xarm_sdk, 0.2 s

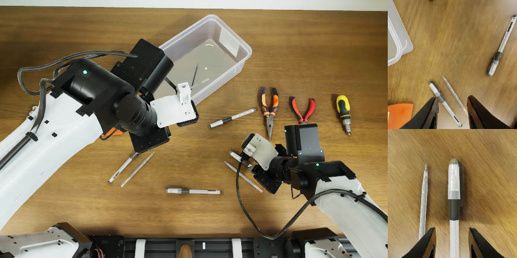R 207 -169 42, 28 36 -89, 80 -61 1, 29. L 239 65 198, 10 -23 -97, -94 -35 -1, 26. Camera 39 -1 747, 36 -1 -93, 1 -100 1
right.set_servo_cartesian([207.2, -169.2, 42.3, 179.6, -27.5, 52.9])
right.set_gripper_position(268)
left.set_servo_cartesian([238.8, 64.5, 198.3, -179.2, -14.8, -69.5])
left.set_gripper_position(242)

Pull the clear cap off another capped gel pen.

right.set_servo_cartesian([208.0, -171.5, 29.0, 179.8, -27.3, 53.8])
right.set_gripper_position(278)
left.set_gripper_position(238)
